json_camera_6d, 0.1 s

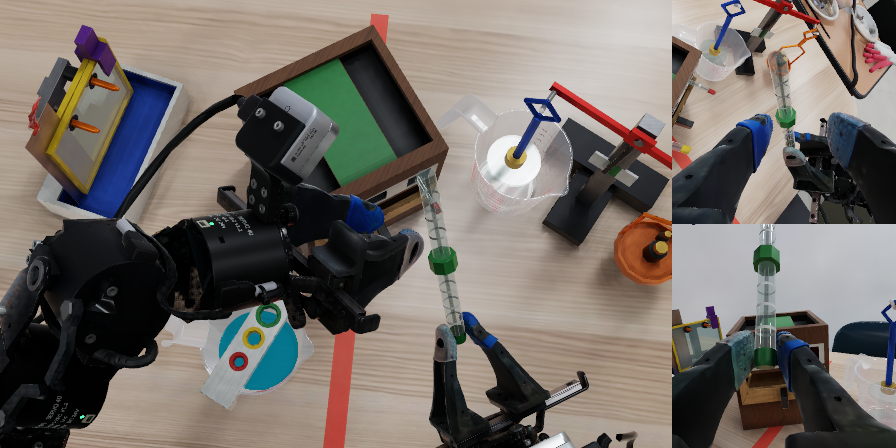R 93 80 634, -37 -93 -8, 91 -38 20, 13. L 38 5 542, 82 -13 56, 55 46 -70, 35. Camera 818, 0 -29 -96
{"right": {"position": [0.093, 0.080, 0.634], "rotation": [0.213, -0.002, -0.977, 0.905, -0.377, 0.198], "gripper": 0.013}, "left": {"position": [0.038, 0.005, 0.542], "rotation": [0.161, -0.880, -0.448, 0.552, 0.456, -0.698], "gripper": 0.035}}

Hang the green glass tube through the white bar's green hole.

{"right": {"position": [0.090, 0.075, 0.628], "rotation": [0.254, 0.077, -0.964, 0.905, -0.371, 0.209], "gripper": 0.000}, "left": {"position": [0.038, 0.005, 0.542], "rotation": [0.162, -0.880, -0.447, 0.550, 0.457, -0.699], "gripper": 0.035}}
